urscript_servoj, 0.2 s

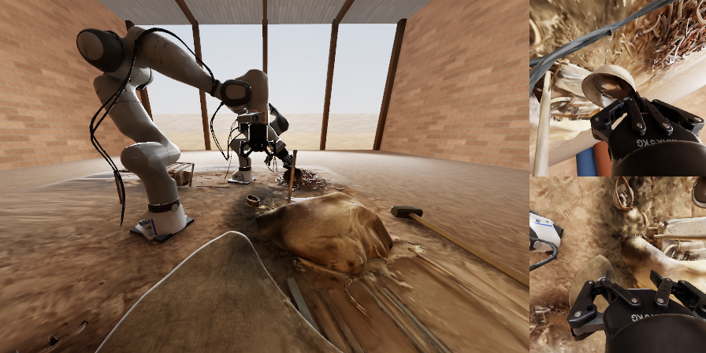R joints 23 -23 -1 -140 0 116 82, 388 -230 296, -1 -1 -100, 85 52 -1, 87. L joints -48 0 10 -137 59 138 -70, 488 125 210, 56 28 -78, 8 91 40, 9. Camera 628 -797 426, -33 90 -27, 94 35 0
servoj([0.3989, -0.4004, -0.0151, -2.4415, -0.0049, 2.0315, 1.4291]) # right
rq_move(2) # right
servoj([-0.8458, -0.0030, 0.1812, -2.3832, 1.0218, 2.4170, -1.2175]) # left
rq_move(228) # left

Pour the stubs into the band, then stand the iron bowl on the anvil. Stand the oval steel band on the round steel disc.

rq_move(1) # right
servoj([-0.8710, -0.0523, 0.1417, -2.4679, 1.2551, 2.3568, -1.5368]) # left
rq_move(255) # left
